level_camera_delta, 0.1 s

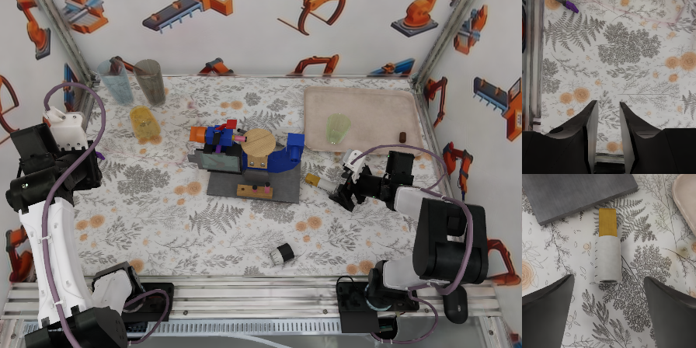R 239 900 472, -72 50 48, 51 -10 86, 73. L -371 722 405, -7 71 70, 99 0 10, 22. Camera 954, 2 87 49, 100 -2 0

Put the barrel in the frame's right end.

R497504514505503499475 L500500500500500500499
